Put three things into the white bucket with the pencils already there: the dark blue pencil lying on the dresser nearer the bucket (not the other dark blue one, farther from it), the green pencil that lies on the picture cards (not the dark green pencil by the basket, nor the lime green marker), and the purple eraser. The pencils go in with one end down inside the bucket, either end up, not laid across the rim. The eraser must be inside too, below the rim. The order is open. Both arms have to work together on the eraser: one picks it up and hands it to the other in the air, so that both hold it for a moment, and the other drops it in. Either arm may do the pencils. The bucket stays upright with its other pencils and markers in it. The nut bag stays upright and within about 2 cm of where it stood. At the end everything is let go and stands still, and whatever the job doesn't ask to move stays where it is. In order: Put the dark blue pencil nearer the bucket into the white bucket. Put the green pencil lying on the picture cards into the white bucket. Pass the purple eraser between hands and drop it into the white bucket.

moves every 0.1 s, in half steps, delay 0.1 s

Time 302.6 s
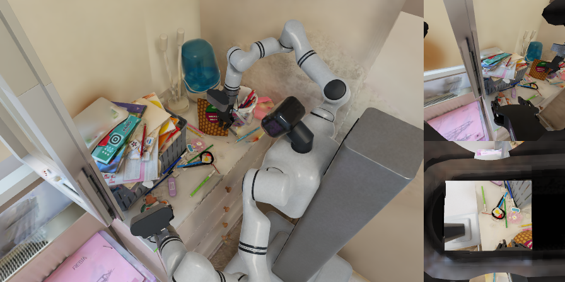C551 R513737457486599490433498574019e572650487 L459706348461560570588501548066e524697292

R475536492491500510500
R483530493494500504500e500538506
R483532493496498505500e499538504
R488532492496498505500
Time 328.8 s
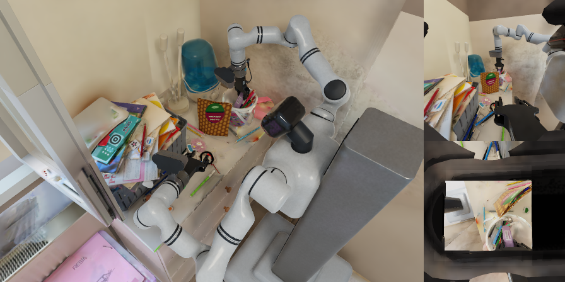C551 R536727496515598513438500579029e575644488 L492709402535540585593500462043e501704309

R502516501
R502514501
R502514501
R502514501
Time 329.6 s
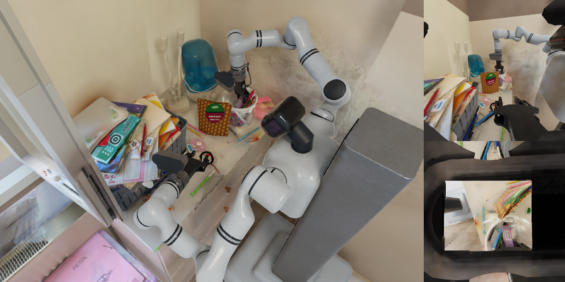C551 R536732496516598513438500579029e575647489 L492709402535540585593500462043e501704309

hold
hold
R502502501501502498514
R502502501501502498513
R500500500500500500510
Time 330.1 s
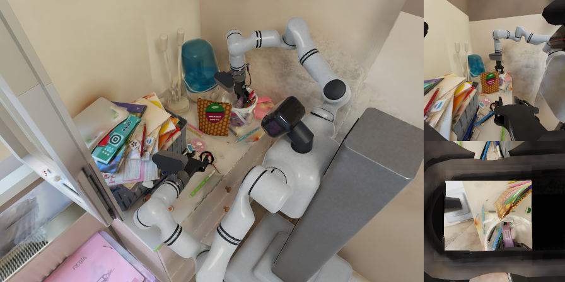C551 R536732496516598513439500579035e575647489 L492709402535540585593500462043e501704309

hold
hold
hold
hold
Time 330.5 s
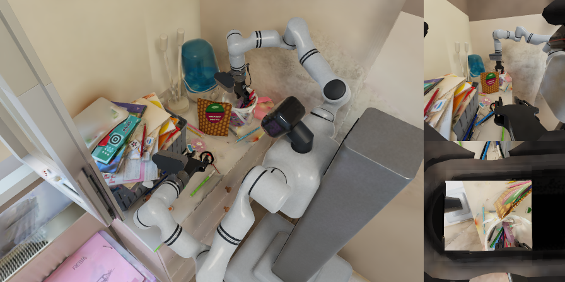C551 R537732496516598513439500579041e575647489 L492709402535540585593500462043e501704309

R500480500
R500458500
R498436499
R498426499
R496422499
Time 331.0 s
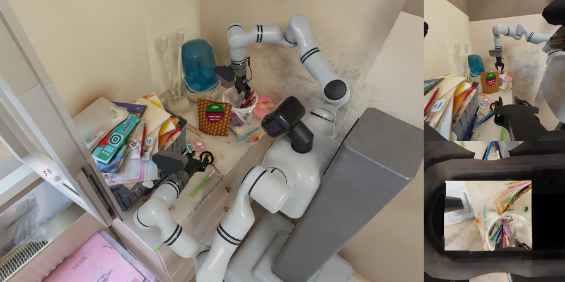C551 R537723496517598513439500579041e575643487 L492709402535540585593500462043e501704309

R497420497
R497452497
R497486497
hold
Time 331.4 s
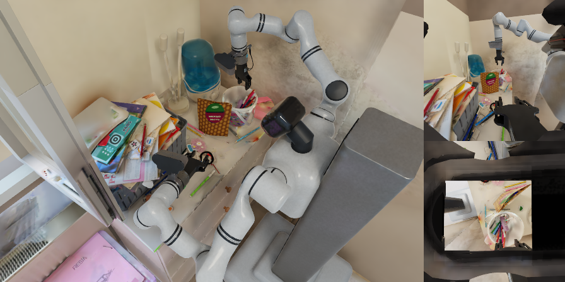C551 R536711496516598513439499579041e574638484 L492709402535540585593500462043e501704309

hold
hold
hold
hold
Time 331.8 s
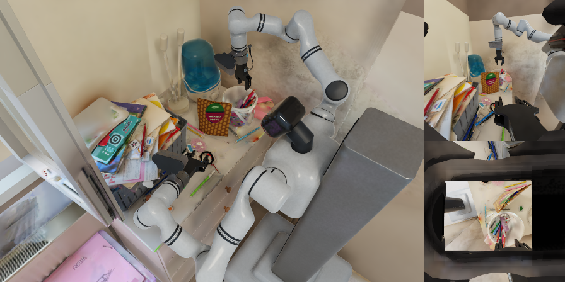C551 R536711496516598513439499579041e574638484 L492709402535540585593500462043e501704309

hold
hold
hold
hold
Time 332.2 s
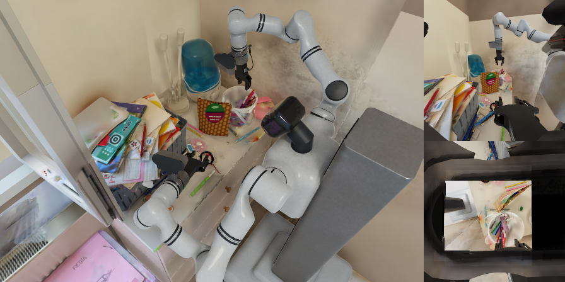C551 R536711496516598513439500579041e574638484 L492709402535540585593500462043e501704309

hold
hold
hold
hold
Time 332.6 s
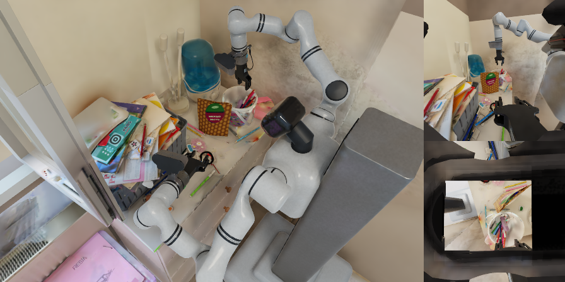C551 R536711496516598513439500579041e574638484 L492709402535540585593500462043e501704309

done
